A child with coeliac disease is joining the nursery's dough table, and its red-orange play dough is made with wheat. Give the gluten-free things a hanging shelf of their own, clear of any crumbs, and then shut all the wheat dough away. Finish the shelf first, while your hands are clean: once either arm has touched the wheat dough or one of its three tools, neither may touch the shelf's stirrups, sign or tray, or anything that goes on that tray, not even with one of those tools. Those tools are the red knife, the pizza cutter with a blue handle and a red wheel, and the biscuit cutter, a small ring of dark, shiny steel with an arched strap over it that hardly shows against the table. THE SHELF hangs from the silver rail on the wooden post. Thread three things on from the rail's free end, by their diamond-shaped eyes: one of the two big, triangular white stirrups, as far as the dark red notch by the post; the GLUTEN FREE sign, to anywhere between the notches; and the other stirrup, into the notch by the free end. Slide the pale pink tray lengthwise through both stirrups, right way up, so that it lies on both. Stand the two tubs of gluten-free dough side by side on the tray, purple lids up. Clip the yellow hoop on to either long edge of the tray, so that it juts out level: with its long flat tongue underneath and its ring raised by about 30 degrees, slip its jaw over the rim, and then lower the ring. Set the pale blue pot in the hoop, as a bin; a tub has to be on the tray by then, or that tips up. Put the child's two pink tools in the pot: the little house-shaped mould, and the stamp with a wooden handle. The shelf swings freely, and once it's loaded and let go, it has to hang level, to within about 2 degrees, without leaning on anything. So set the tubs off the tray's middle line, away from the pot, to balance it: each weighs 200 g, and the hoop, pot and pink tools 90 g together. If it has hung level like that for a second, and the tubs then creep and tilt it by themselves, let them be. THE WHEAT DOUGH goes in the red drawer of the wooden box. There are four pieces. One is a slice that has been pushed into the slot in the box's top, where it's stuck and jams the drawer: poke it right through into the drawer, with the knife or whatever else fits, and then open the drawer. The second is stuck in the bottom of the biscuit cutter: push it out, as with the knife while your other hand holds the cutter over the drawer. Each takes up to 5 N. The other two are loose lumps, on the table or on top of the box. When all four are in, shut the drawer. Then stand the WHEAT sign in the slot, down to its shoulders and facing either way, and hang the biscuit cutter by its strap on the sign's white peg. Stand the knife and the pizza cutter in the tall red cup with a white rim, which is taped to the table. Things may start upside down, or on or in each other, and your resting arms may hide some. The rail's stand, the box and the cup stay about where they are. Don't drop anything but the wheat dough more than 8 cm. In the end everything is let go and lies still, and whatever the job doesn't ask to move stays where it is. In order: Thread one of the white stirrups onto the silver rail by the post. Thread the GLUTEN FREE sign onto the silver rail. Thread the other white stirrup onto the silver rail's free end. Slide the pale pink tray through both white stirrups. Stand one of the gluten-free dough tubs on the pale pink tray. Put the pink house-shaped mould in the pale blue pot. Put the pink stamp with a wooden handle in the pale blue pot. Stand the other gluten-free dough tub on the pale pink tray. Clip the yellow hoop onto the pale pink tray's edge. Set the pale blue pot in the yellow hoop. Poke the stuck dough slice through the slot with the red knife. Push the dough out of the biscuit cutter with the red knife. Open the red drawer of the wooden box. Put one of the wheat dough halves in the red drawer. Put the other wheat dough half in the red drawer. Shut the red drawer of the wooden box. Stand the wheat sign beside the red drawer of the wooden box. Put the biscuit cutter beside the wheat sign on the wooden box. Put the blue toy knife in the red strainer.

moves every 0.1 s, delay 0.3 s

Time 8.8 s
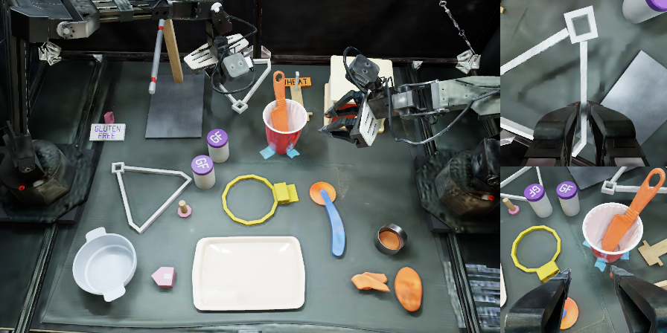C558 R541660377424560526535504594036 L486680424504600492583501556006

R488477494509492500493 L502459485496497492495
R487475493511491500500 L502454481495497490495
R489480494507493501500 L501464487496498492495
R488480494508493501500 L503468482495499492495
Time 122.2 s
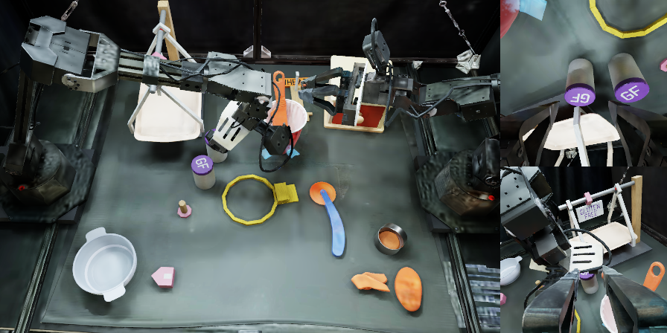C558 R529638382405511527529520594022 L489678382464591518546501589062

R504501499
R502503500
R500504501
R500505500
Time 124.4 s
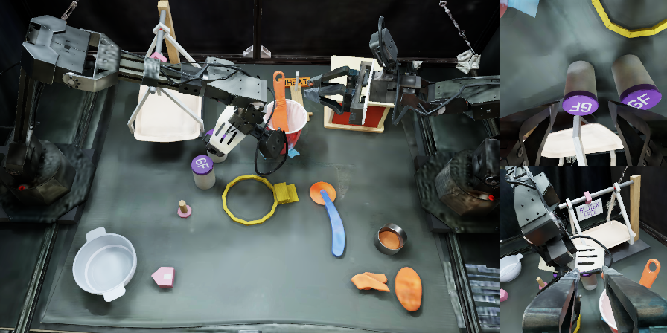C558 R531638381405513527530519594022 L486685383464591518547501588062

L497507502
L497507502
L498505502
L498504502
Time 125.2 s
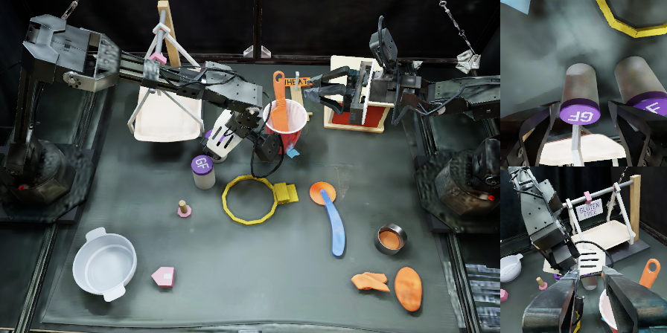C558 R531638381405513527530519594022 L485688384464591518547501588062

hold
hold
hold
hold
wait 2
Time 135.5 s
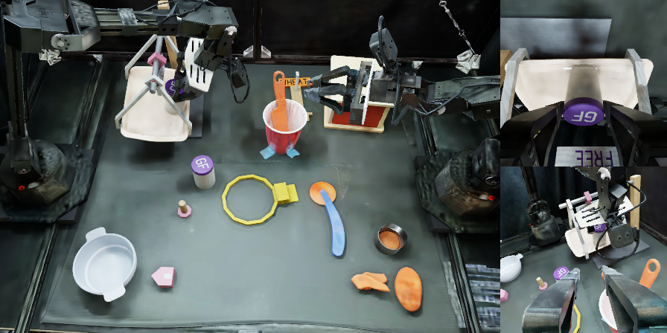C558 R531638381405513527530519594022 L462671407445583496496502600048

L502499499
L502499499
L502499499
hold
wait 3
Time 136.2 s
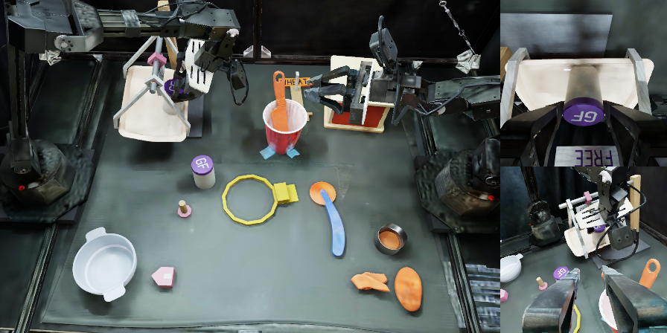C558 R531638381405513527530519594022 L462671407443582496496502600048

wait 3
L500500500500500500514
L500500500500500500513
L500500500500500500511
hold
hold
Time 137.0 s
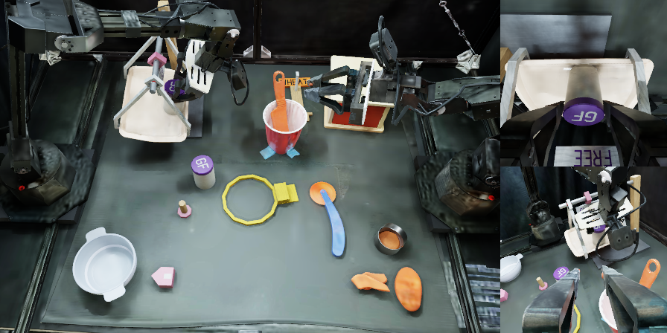C558 R531638381405513527530519594022 L462671407443582496496502600058

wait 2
L500499501
L501498500
L505493500
L508488500
L512483500
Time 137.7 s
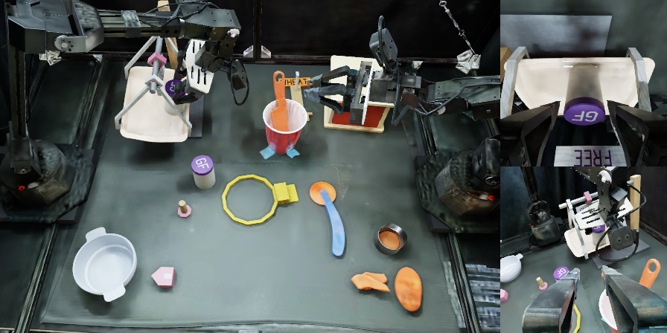C558 R531638381405513527530519594022 L462670407444582496496501600060

L514480501
L515480494500501499500
L516481487501501497500
L515487474501501495500
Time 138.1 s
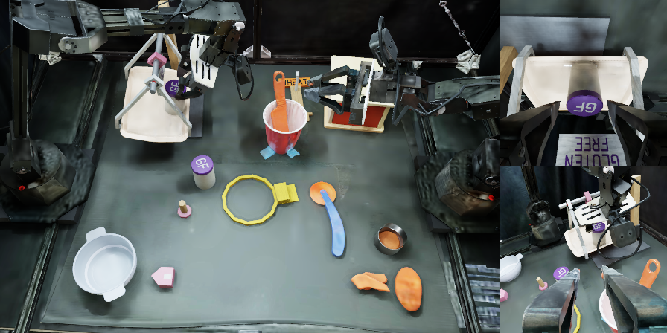C558 R531638381405513527530519594022 L466665407444582497495501600060

L513491465502501493500
L511492462502501492500
L506494460501501492500
L502499459501501493500
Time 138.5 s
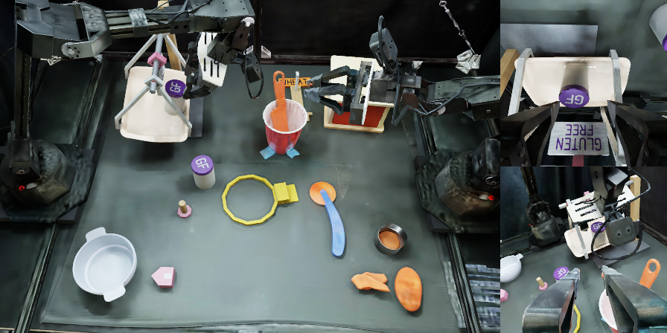C558 R531638381405513527530519594022 L472661398448585499496499600060

L500501459501501493500
L500500470501501494500
L498502469500501495500
L497505467501500495500
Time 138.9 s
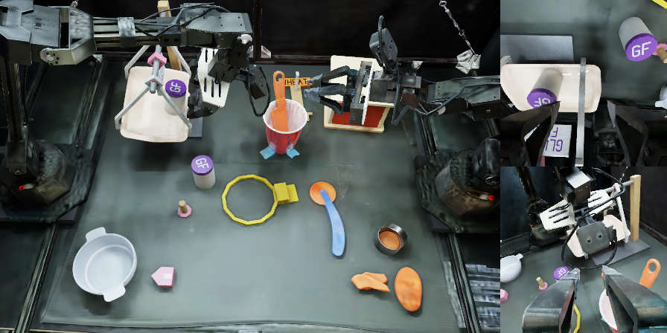C558 R531638381405513527530519594022 L473661386454589501497498600060

L497506462501500494500
L498504470500501495500
L496505470500501494500
L495506468500500494500
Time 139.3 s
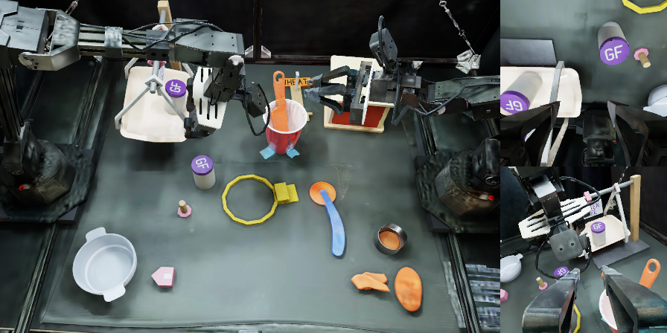C558 R531638381405513527530519594022 L473663374459591502497496600060

L495508461500501493500
L496506470500502495500
L496507470499501495500
L495509468499500494500
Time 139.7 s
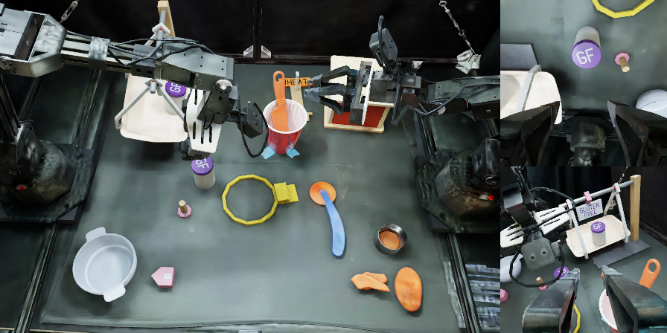C558 R531638381405513527530519594022 L473666362465594503498496600060

L495511462499501493500
L495507470499502494500
L495507471499501494500
L494510470499500494500
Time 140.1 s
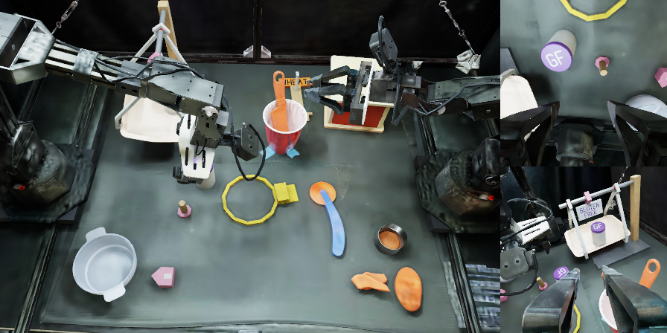C558 R531638381405513527530519594022 L472670351471596504498496600060

L494512463499501493500
L494509471499502494500
L494509471499502494500
L493511470498500493500
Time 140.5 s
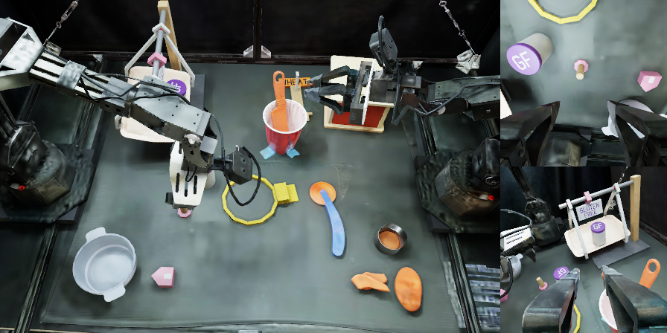C558 R531638381405513527530519594022 L470674338479598503500497600060

L492514464498501492500
L493511472498502494500
L493512474498502495500
L493514474498500494500
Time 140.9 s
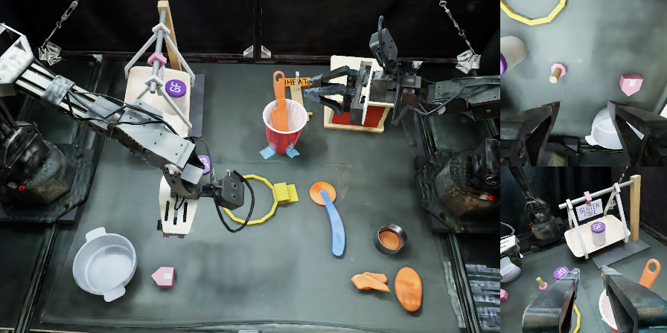C558 R531638381405513527530519594022 L468677328486599502500498600060

L492515472498501494500
L492514474498502495500
L495510486499501497500
L496510491500500498500
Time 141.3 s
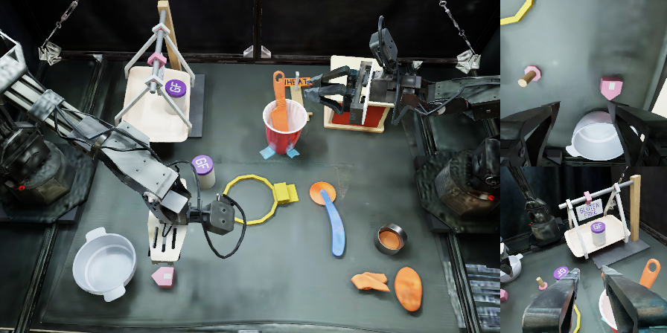C558 R531638381405513527530519594022 L466682317494600500502500600060

L496511492500500498500
L495512491
L494512491500501499500
L495511494
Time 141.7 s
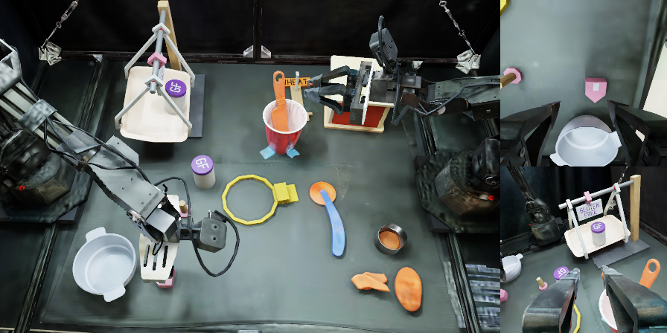C558 R531638381405513527530519594022 L465684313497600499502501600060

L496510495501500499500
L496510496501500499500
L496509497
L496508498
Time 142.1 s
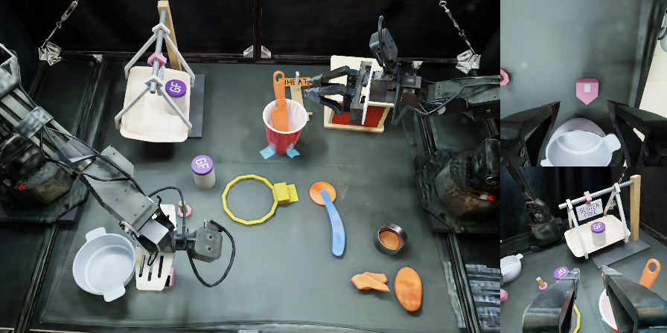C558 R531638381405513527530519594022 L464686309500600498502502600060

L496508499500501500500
L497507500
L497506501
L498505502
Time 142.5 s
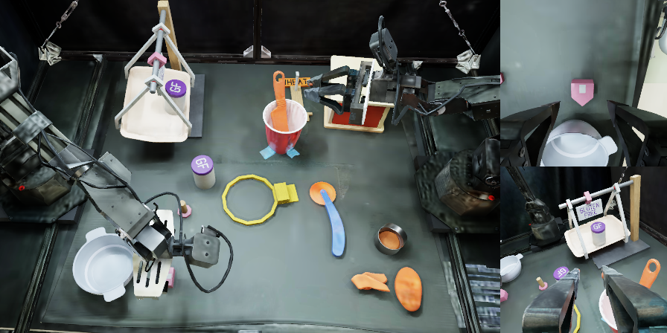C558 R531638381405513527530519594022 L464687307501600498503502600060

L497505502
L497505502
L498503502
L499502501
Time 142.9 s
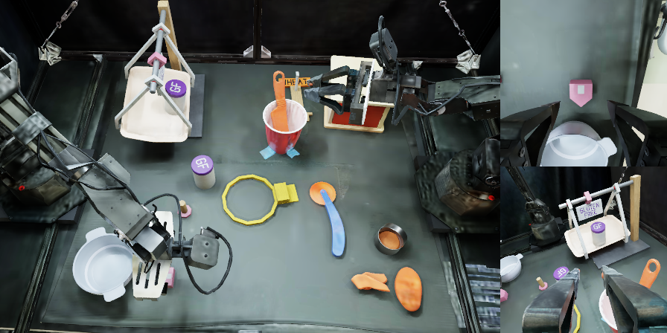C558 R531638381405513527530519594022 L464688307501600498503502600060

hold
hold
hold
hold
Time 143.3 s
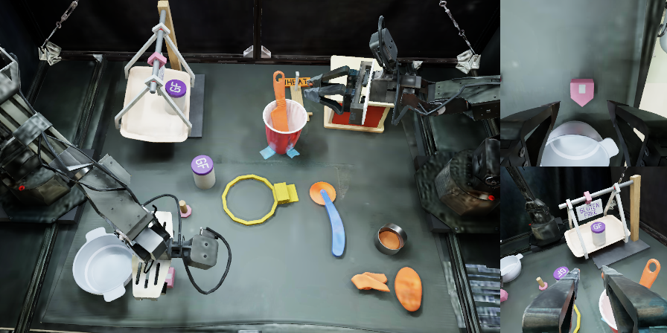C558 R531638381405513527530519594022 L463689308501600498503502600060

L500505500
L500511500
L500517500
L500518500
L500516500
L500514501
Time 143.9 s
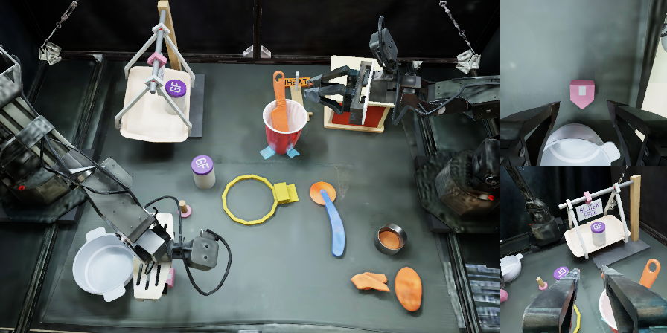C558 R531638381405513527530519594022 L463692308501600498503502600060

L500511500
L500510500
L500509500
L500508501
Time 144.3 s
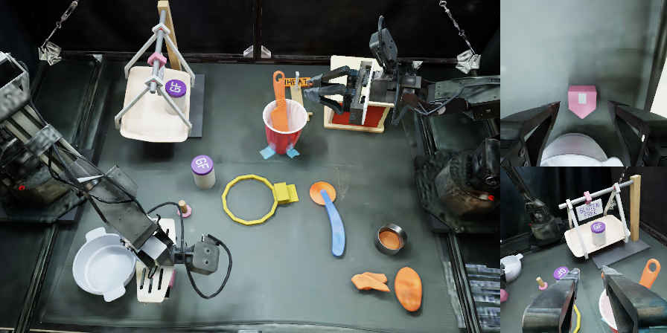C558 R531638381405513527530519594022 L463697308501600498503502600060

L500505501
L500505501
L500505500
L500503500
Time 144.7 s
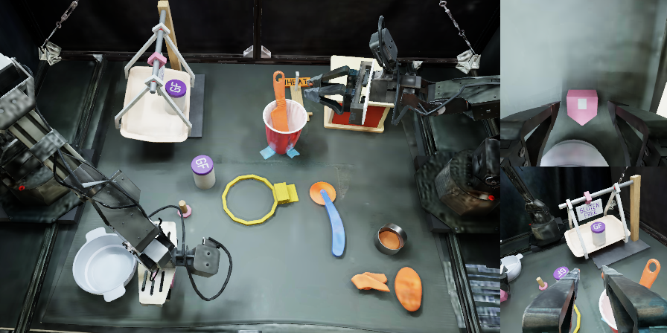C558 R531638381405513527530519594022 L463700308501600498503502600060

hold
hold
hold
hold
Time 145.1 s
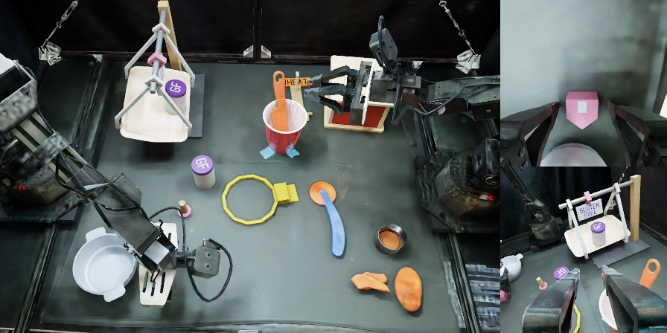C558 R531638381405513527530519594022 L463701308501600498503502600060

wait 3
L500500500500500500460
L500500500500500500460
L500500500500500500460
L500500500500500500466
L500500500500500500466
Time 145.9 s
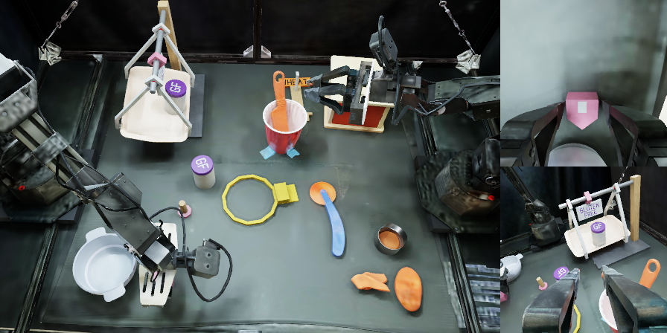C558 R531638381405513527530519594022 L463701308501600498503502600036

L500500500500500500466
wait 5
L500496500
L500492500
L499478499
L500464497
L493451494498500497490
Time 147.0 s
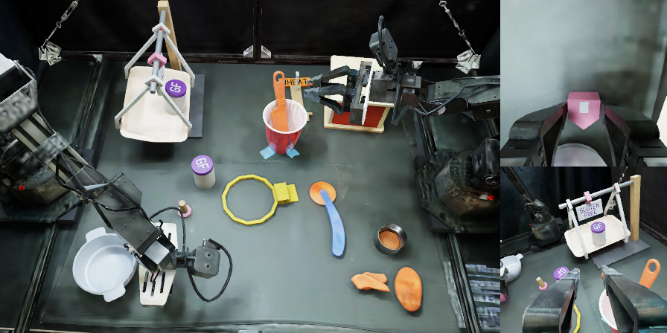C558 R531638381405513527530519594022 L462701308499600499503501600036

L482446492498500496490
L471458495498500497490
L464474500
L461484505499501500490
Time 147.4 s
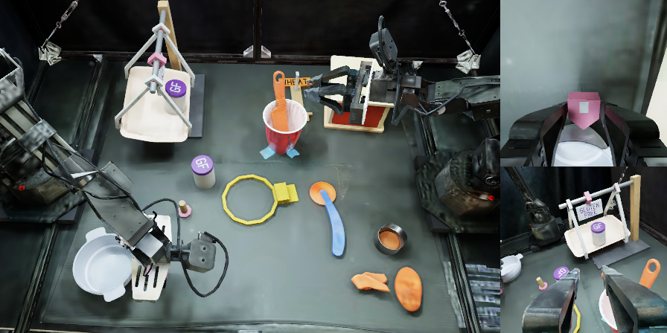C558 R531638381405513527530519594022 L458687307501600499503501600036

L463491507
L468496507
L473500507
L478501505
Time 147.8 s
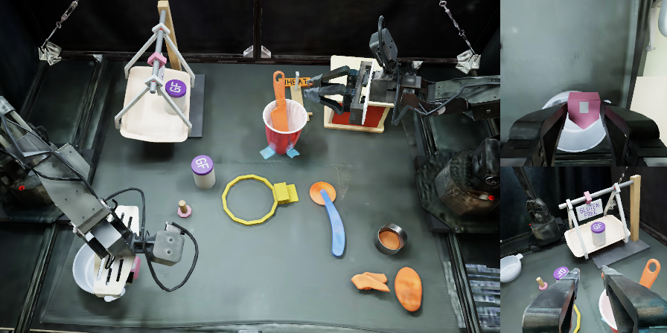C558 R531638381405513527530519594022 L445682308501600498504502600036

L482501504500500500490
L487500503
L490501503
L491502503
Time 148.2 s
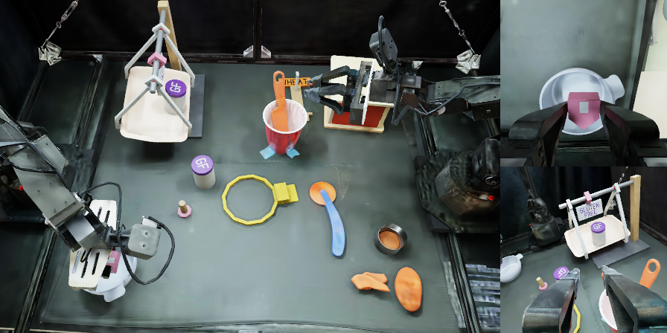C558 R531638381405513527530519594022 L438682310501600498504502600036

L492503503
L492503503
L492502503
L494502502
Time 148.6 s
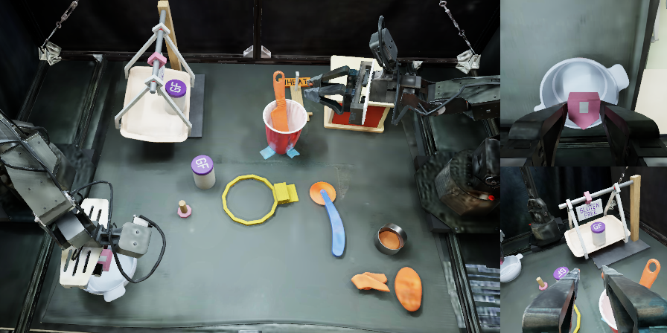C558 R531638381405513527530519594022 L435683311500600498505502600036

L497501501
L498500501
hold
hold
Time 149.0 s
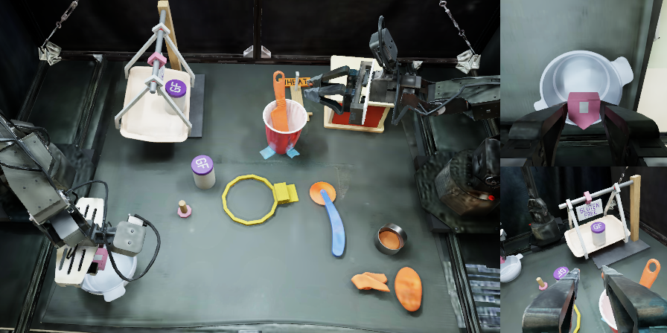C558 R531638381405513527530519594022 L433684312500600498505502600036

hold
hold
hold
L500504500
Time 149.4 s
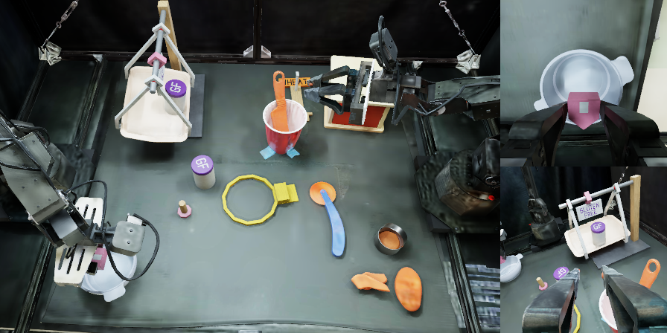C558 R531638381405513527530519594022 L433684312501600498504502600036

L500509500
L501516500
L500520500
L500521500501501501490
L500515500
L500513501
